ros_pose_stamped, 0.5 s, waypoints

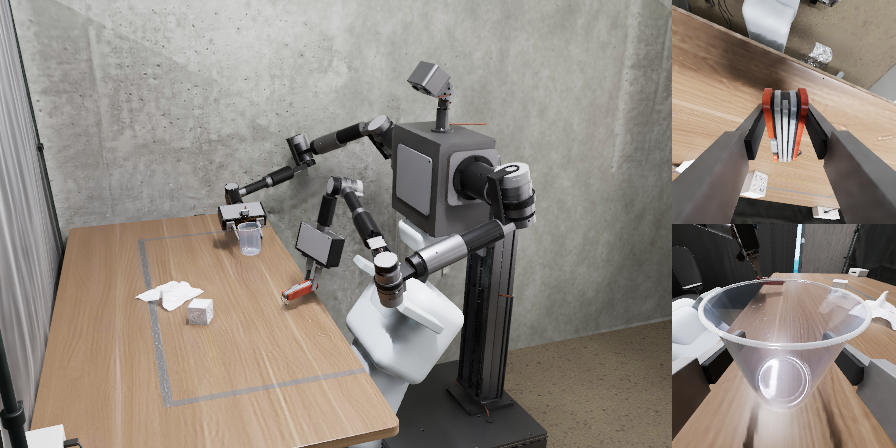R 543 -280 77, 0 95 -31, 100 0 -1, 69. L 452 89 58, 25 2 -97, -31 95 -6, 30. Camera 954 1675 845, -32 -88 -34, -94 34 0
right_pose: {position: {x: 0.5431, y: -0.2801, z: 0.0771}, orientation: {x: -0.575, y: -0.571, z: -0.413, w: 0.416}}
right_gripper: {position: 0.0693}
left_pose: {position: {x: 0.4518, y: 0.0886, z: 0.0577}, orientation: {x: -0.160, y: 0.979, z: -0.009, w: 0.124}}
left_gripper: {position: 0.0296}

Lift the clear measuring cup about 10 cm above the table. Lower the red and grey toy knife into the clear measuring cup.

right_pose: {position: {x: 0.5371, y: -0.2290, z: 0.1374}, orientation: {x: -0.574, y: -0.572, z: -0.418, w: 0.411}}
right_gripper: {position: 0.0581}
left_pose: {position: {x: 0.4690, y: 0.0470, z: 0.1894}, orientation: {x: -0.336, y: 0.930, z: -0.142, w: -0.054}}
left_gripper: {position: 0.0186}
